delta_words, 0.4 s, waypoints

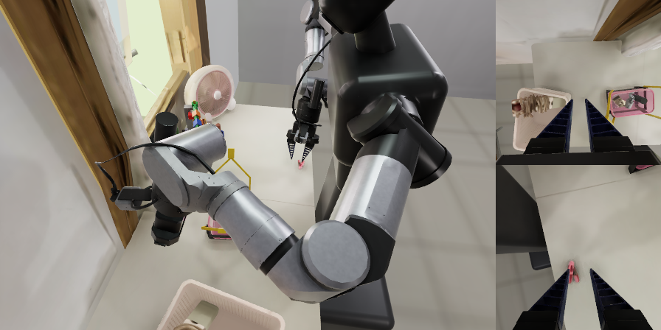R 206 783 809, -13 91 -39, -94 1 34, 41. L -172 576 335, -31 95 4, 13 0 99, 26. Camera 828, 1 71 70, 100 -1 0

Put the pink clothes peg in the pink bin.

R right 23 up 1 away 16 ccw 6 tipleft 1 L right 0 open 1
